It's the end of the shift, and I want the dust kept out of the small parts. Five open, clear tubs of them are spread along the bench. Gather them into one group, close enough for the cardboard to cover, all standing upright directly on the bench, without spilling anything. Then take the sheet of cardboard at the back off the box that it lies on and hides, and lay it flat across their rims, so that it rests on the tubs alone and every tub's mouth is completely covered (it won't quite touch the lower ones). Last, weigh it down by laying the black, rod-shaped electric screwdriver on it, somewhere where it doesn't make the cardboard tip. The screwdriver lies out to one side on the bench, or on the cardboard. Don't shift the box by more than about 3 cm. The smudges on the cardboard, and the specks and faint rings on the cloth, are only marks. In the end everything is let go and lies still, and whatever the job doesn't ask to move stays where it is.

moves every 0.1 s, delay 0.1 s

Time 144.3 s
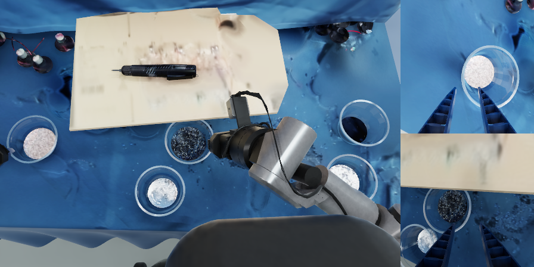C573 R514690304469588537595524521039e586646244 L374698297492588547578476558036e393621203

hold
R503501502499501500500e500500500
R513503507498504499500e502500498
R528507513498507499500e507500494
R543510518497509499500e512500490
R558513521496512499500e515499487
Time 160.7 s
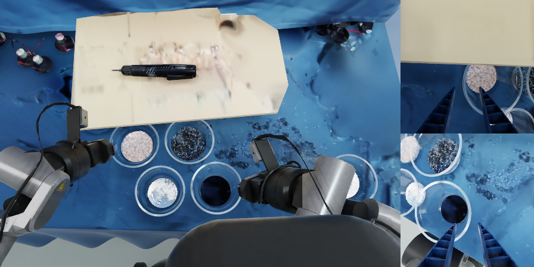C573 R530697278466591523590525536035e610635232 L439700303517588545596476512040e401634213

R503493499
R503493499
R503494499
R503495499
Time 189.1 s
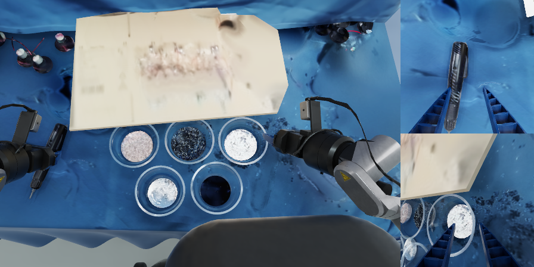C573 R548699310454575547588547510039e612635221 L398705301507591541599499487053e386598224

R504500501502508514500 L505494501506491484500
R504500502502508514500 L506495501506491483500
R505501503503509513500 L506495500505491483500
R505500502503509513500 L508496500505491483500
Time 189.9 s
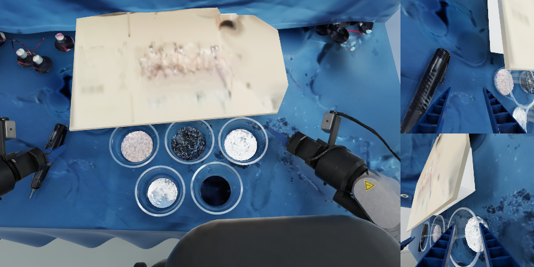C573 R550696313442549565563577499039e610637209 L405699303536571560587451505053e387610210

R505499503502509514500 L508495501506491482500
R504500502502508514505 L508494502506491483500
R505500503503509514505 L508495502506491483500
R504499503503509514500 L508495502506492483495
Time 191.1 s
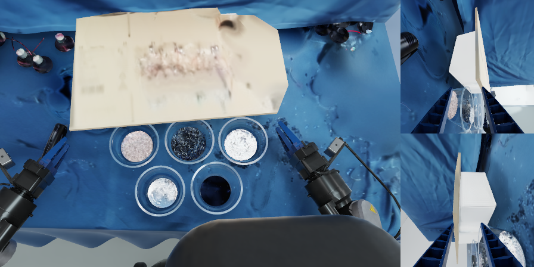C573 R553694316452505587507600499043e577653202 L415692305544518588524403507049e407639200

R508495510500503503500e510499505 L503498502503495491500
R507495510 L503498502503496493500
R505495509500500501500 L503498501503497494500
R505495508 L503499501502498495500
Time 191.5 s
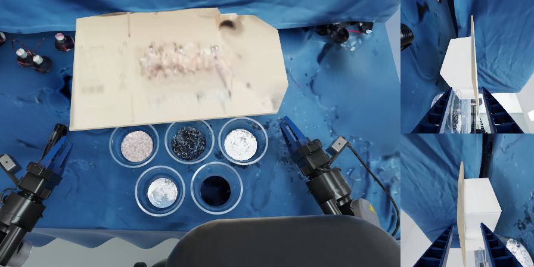C573 R557692319455501589502600499043e578653204 L416691306539508592511401504049e412643201

R505496507501501501500 L502499502502498495500
R504497508 L504498503501499497500
R501498508e509498506 L505498504501499498500
R500497508e511498506 L505498504
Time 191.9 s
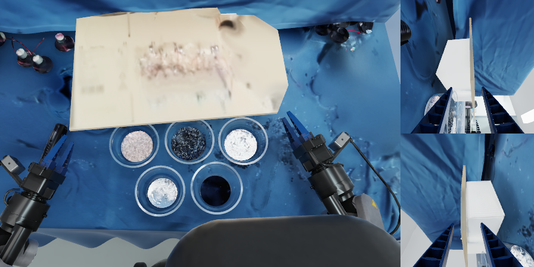C573 R558690322456500590500600500043e579654206 L417691306537504593506400502049e414645202

R498500506 L505499503
R499499506 L505498504501500499500
R500499506 L505499503
R500499505 L505499503500499498500
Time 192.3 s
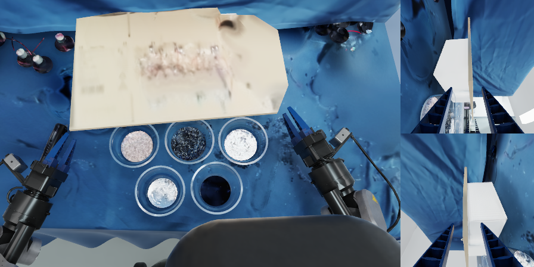C573 R559690325456500590500600500043e582653208 L418690308537503593504400501049e415645201

R500499505 L505498503
R500499505 L504499502
R500499505 L504499502501500499500
R500500505 L504500502
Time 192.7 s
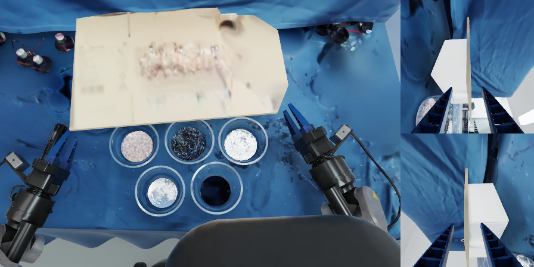C573 R559689326456500590500600500043e582653209 L419689309536502593503400501049e416646201

R500500505 L504499503501500499500
R500499506e507498505 L504498503
R500499506e507498505 L504498503500500499500
R499500504 L504499503500499498500
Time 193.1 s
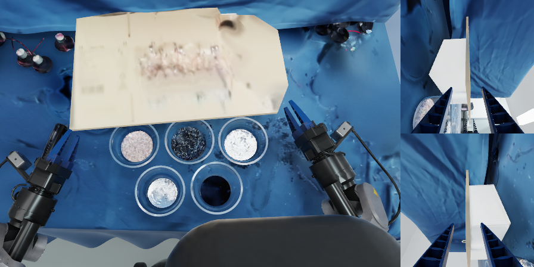C573 R559688328456500590500600500043e584653211 L420689310536501593502400501049e416646201

R499500504 L504500502e506504500
R499500503 L503500500
R499501501 L501500500
L501501500
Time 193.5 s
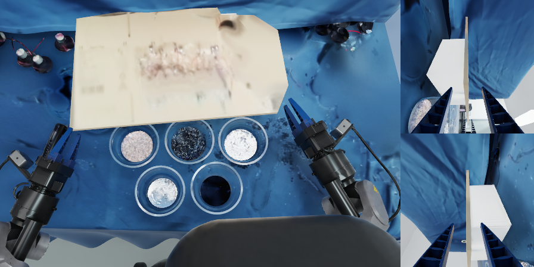C573 R559688330456500590500600500043e584653212 L421688310535500594500400500049e418647201

L502501500
L502501500
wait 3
R497500506 L502501506500500500494
R495500511 L504501511500500500494
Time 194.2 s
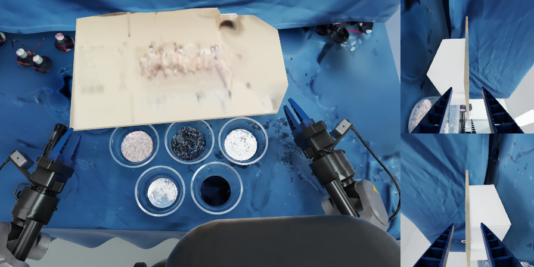C573 R559688330456500590500600500043e584653212 L421689311535501594500400501047e418647201

R493499513 L506499514
R495500508 L504499509
R495500508500499500495 L504500509
R494501511500500500495 L505501511
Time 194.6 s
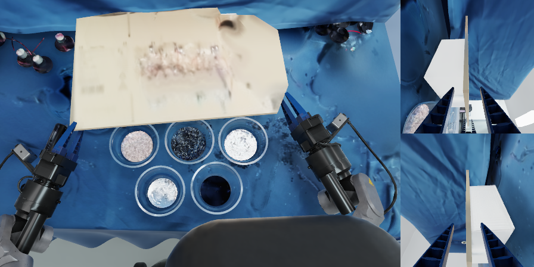C573 R557688334456500590500600500043e583653216 L423688315535501594500400501043e418648204

R493499513 L506500514
R495500508 L504500509
R496500508500499500492 L504499508501501500489
R495501509499499500492 L504500510500501500489
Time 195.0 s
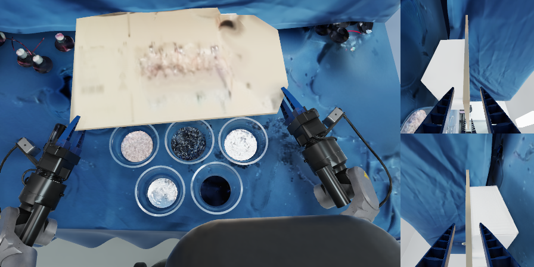C573 R555688338456500590500600500038e582653220 L424689319535500594500400500041e419648207

R494499510 L505499512500500500494
R495500509 L504500510
R496500508 L504500508
R496500507 L504500508
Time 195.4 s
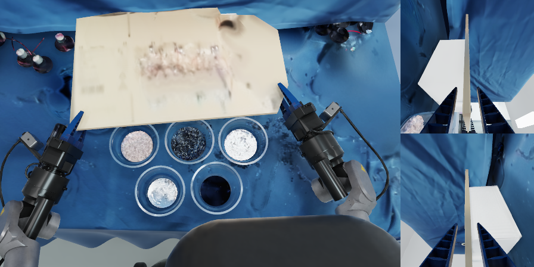C573 R553688342455500589500600500032e582653223 L426689323535500594500400501033e419649210

R496501507 L504500507
R496501506 L503500507
R496500506 L502500506
R497500505 L503500506
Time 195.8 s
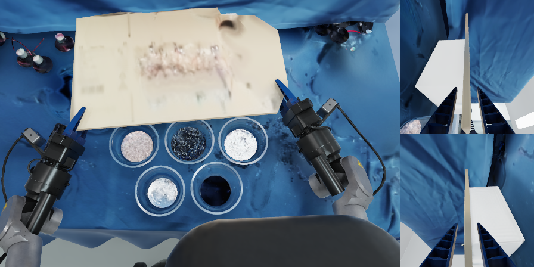C573 R552688344455500589500600500032e581653226 L427689326535500594500400500033e420649212

R497500504 L503500505
R498501502 L502500503
R499501501500500499468 L501500501500500500467
R500501500500500499468 L501500500500500500467
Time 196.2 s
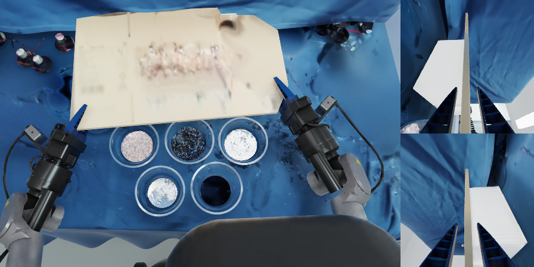C573 R551688346455500589500600500025e580653227 L427688327535500594500400500026e420649214

R500500500500500500482 L501500500500501501482
R499500500500500500492 L501500500500501501492
R499500500500500500492 L501500500500500500492
R500500500500500500492e504499501 L500500500500500500492
R500494500e508498497 L500494500
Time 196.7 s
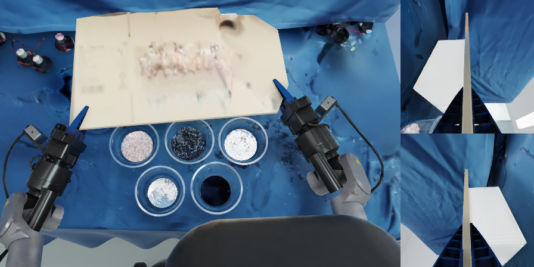C573 R551688346456500590500600500008e580653227 L427688327535501594500400501009e420649213

R499488500 L500488500
R499486499 L500486500
R500493499 L501493500
R500498499 L501498499
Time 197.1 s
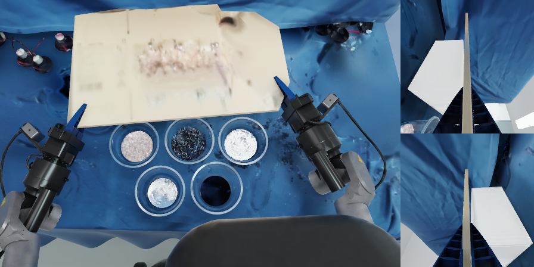C573 R551685346456501590500600500008e583653225 L427685327535501594500400501009e419649211

hold
hold
hold
hold
hold
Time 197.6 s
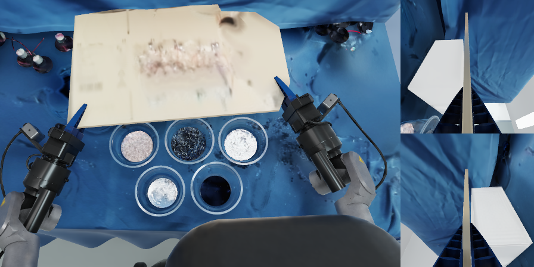C573 R551685346456501590500600499008e583652225 L428685327535501594500400501009e419649211

hold
hold
R500500494 L501500495
R502500489 L503500489
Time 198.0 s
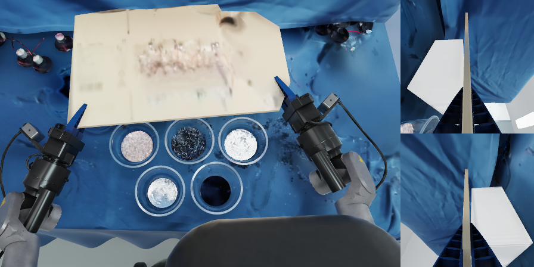C573 R552685345456501590500600500008e583652225 L428685327535501594500400501009e419649210

R503500486 L503501486
R503500486 L504501485
R504501485 L504501485
R504501486 L504500486
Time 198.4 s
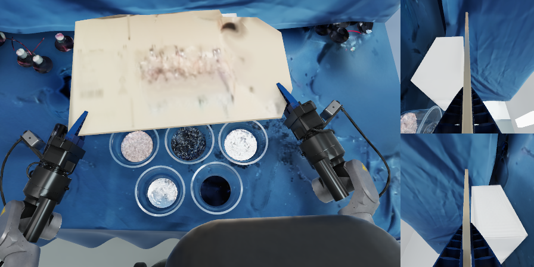C573 R553685340455501590500600500008e585653220 L429685321535501594500400501009e419648205

R504500486 L504500486
R504500487 L504500487
R504500487 L504500487
R504499486 L504500486
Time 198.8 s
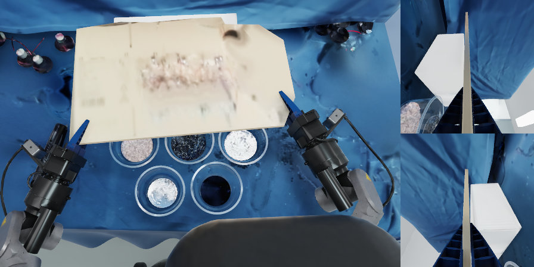C573 R554685335455501590500600499008e586652214 L430685316535501594500400501009e420648199

R505500486 L505500486
R505500486 L505500486
R504500486 L505500486
R504500486 L504500485
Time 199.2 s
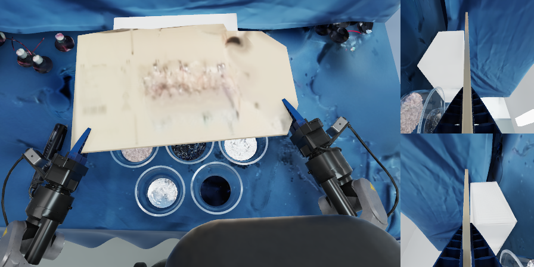C573 R555685329455501590500600499008e586652209 L432685310535501594500400501009e421647194

R504500486 L504500485
R505499486 L505500486
R505499486 L505500486
R505500486 L505499486
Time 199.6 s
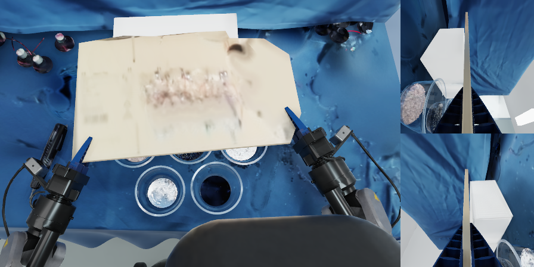C573 R557685323455501589500600499008e587651204 L433685304535501594500400501009e423646189

R504500486 L505500486e510500488
R504500487 L504500486e511500488
R504500486 L504500485
R504500486 L505500485
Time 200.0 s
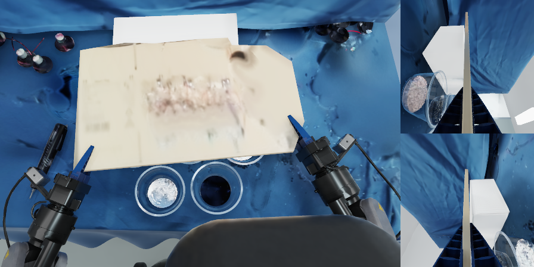C573 R558685318455501589500600499008e587650200 L435686299535501594500400501009e426646185

R505500486 L505500486
R505500487 L505500486
R504500487 L505500486
R504500486 L505500486
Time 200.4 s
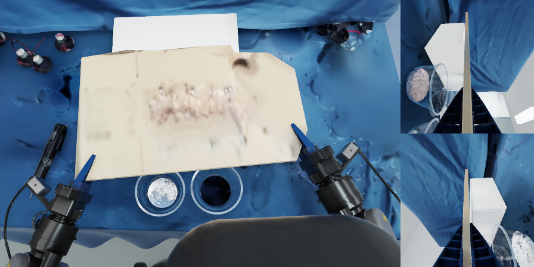C573 R560686312455501589500600499008e587648195 L436686293535501594500400501009e428644180

R505500486 L505500486
R505500486 L505500485
R504500486 L505500485
R504500486 L504500486501499500492
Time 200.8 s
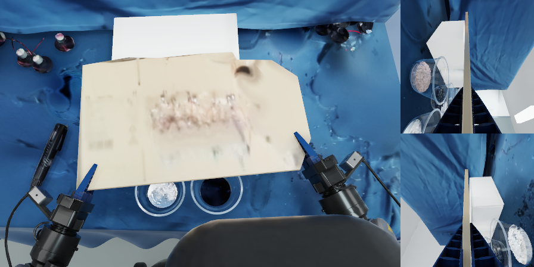C573 R561686306455501589500600499008e587647191 L438686287535501594500400501009e430643176

R504500486 L504500486
R504500487 L505500486
R504500487500499500492 L505500486
R504500486 L505500486
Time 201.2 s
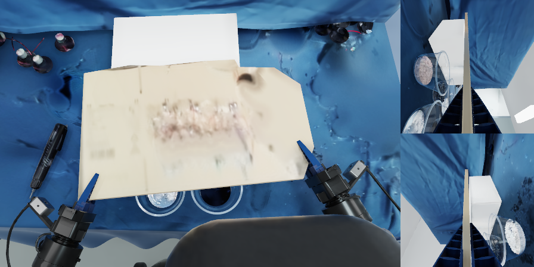C573 R563686301455501589500600499008e587645187 L439686281534500594500400500009e432641173

R504500485 L505500486
R504500485 L504500486
R504500486 L504500486e500493491
R504500486 L504500486e500493491
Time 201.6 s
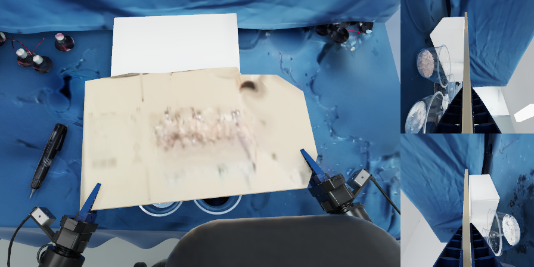C573 R564686295455501589500600499008e587643184 L441686275534500594500400500009e434640169

R504500485 L504500486
R504500485 L504500486
R504500486 L504500486
R504500486 L504500486
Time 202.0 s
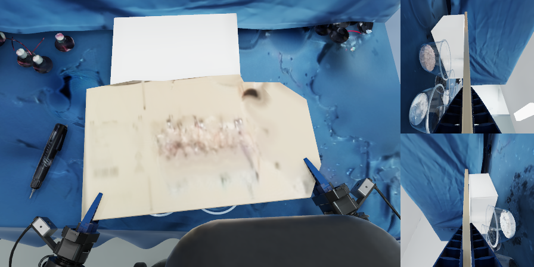C573 R566686290455501589500600499008e587641180 L442686270535500594500400500009e435637167

R504501485 L504501486
R505501485 L504501486
R505501485 L504501486
R504501485 L504501486
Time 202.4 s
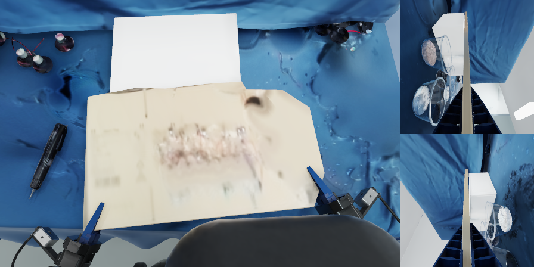C573 R567686284454500589500600500008e586640178 L444686264535500594500400500009e436635164

R503501490 L502501490e497494495
R502507495 L501507495e495499501
R501512497 L501512498
R501514499 L501514499
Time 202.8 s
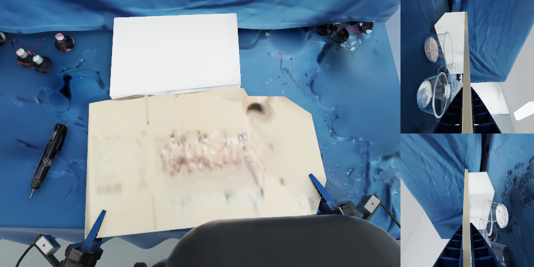C573 R568688280454501589500600499008e586639177 L445688260535500594500400500009e436635163

R501514499 L500514499
R500511499 L500511500
R500512500 L500511501
R500514501 L500513501
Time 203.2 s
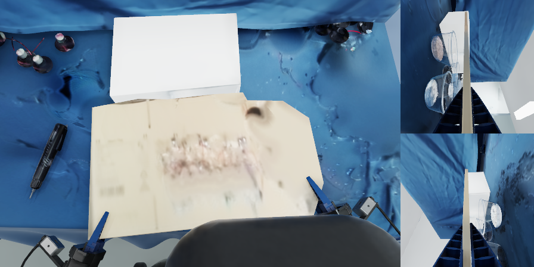C573 R568693280454501589500600499008e585642180 L445693260535500594500400500009e436638167

R500515501 L500515501
R500515501 L500515501
R501511501 L500511501e494505509
R501511501 L500511502e493505510
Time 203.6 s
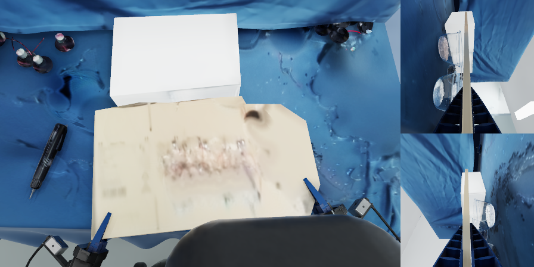C573 R568699280454501589500600499008e584645184 L445699259534500594500400500009e436642171

R500513501 L500513501
R500509501501500500526 L500509501500499500526
R500503501501500500526 L500503501500499500526
R501501501500500500520 L499500501500499500519
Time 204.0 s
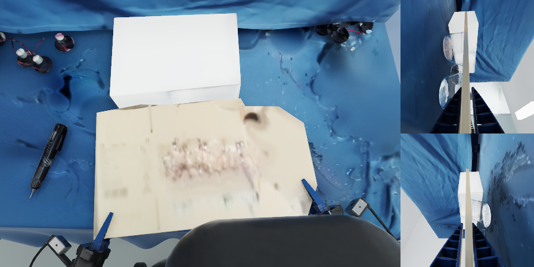C573 R568702280454500589500600500022e584647188 L445703260534500594500400500023e434644175

R502501500
R502501500
R502502500 L498502500
R502502500
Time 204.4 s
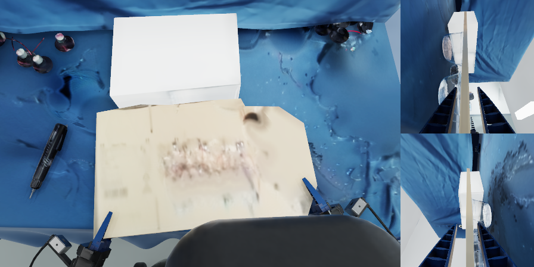C573 R568702280454500589500600501033e584647188 L445702260534500594500400500034e434644175

R507500498 L494500500
R511500495499500499500 L489500499499500500500
R514500494 L486500499
R514500493498500500500 L485500499499500501500
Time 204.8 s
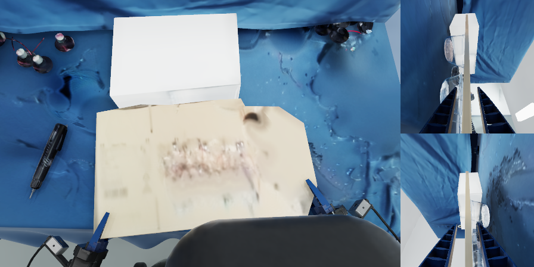C573 R571702279454501589501600500033e585646188 L442703259534501594500400501034e433643175

R509500496 L491499500
R509500495 L491500499499500501500
R511500494499500499500 L488500498
R514500494 L484500498498500500500e487496502
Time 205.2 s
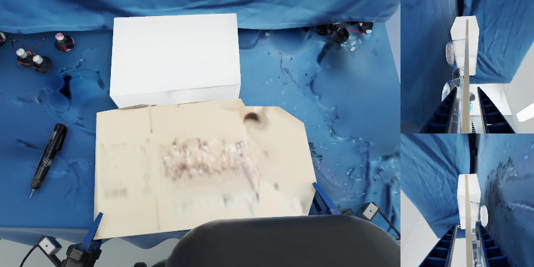C573 R575702277454502589501600498033e588645188 L438703259534502594501400502034e431643175

R514500494 L484500499e486496503
R514500493499501499500 L486501499498501501500
R514500494 L487500499
R511496494496500498516 L488495499496500502516
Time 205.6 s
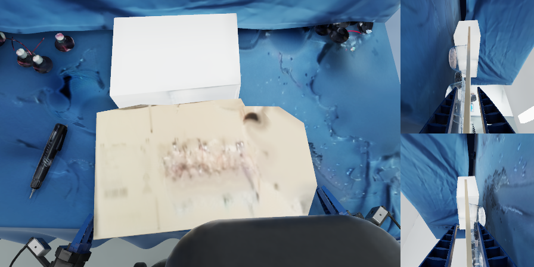C573 R580702274454504589503600497033e590643187 L432703259534505594502400504034e426641175

R509491496493500497516e513479476 L490491499493500502516
R507487495492500496509e514474473 L491488497492501503509
R504489492491499496500 L492488497491501503500
R503492494494499497500 L495490498494500502500
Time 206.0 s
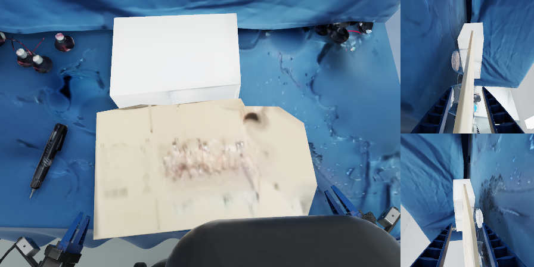C573 R584699273456515588507599487049e594636180 L428699259533515593505401514050e423634169

R502490496496499497540 L497489498496500502516
R502488497496500497540 L497488499495500502516
R502486497496500497538 L497486498495501502509
R502487496495499498518 L498486498495501502500
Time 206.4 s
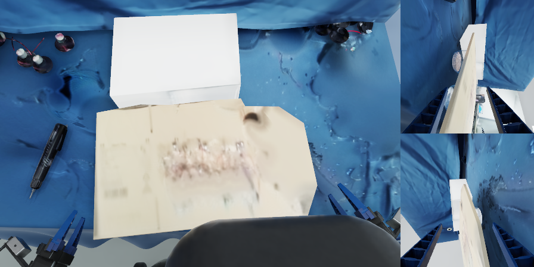C573 R585694272456522587510597480088e598629174 L427695258533523592508403521065e420625164

R502486497495499498507 L497486498495500502500
R502486497495500497500 L497486499495500502500
R502486497495500497500 L497486499495500502500
R502488497496499497500 L498487499496500501500
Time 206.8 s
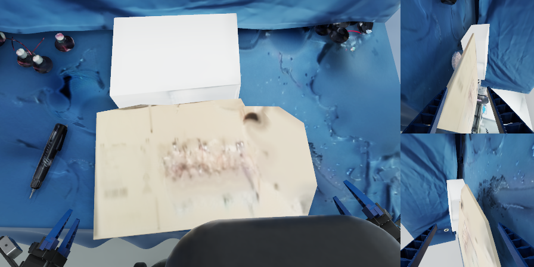C573 R586689272457530585513595473100e601621170 L425689258532530590510405528066e418617160

R501493498 L499493498
R500498498 L499498499
Re496502498
hold
